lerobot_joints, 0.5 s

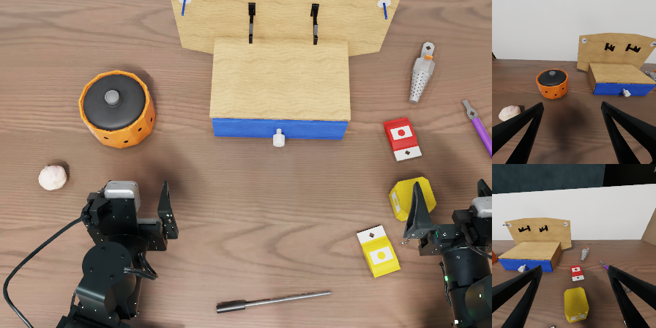R joints -2 1 1 -5 -6 1, 242 -245 194, 100 5 -7, 5 -100 -3, 91. L joints -20 21 2 2 -17 -7, 252 214 162, 96 -3 -27, -2 -100 4, 83. Camera 11 34 915, 35 2 -94, 1 -100 -2
{"right_j1.pos": -2.4, "right_j2.pos": 0.8, "right_j3.pos": 1.1, "right_j4.pos": -4.6, "right_j5.pos": -6.3, "right_j6.pos": 1.1, "right_grip.pos": 100, "left_j1.pos": -20.3, "left_j2.pos": 20.6, "left_j3.pos": 2.1, "left_j4.pos": 2.2, "left_j5.pos": -16.7, "left_j6.pos": -6.9, "left_grip.pos": 92}

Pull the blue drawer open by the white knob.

{"right_j1.pos": -2.4, "right_j2.pos": 0.8, "right_j3.pos": 1.1, "right_j4.pos": -4.6, "right_j5.pos": -6.3, "right_j6.pos": 1.1, "right_grip.pos": 100, "left_j1.pos": -38.8, "left_j2.pos": 60.8, "left_j3.pos": 20.4, "left_j4.pos": 5.0, "left_j5.pos": -31.6, "left_j6.pos": -22.0, "left_grip.pos": 70}
